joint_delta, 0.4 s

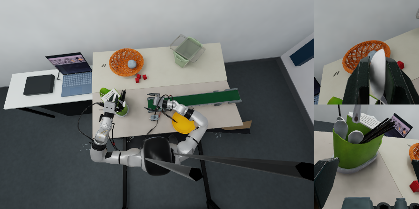R joints -75 -59 62 -7 67 1 20, 325 38 218, 33 92 -19, 93 -28 24, 81. L joints -38 92 17 -21 -88 49 7, 336 204 339, 96 -26 -9, -28 -92 -29, 13. Camera 53 -4 987, 30 -2 -95, -12 -99 -1

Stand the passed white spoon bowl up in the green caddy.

R528455490481510483519501 L523514539518554518442487
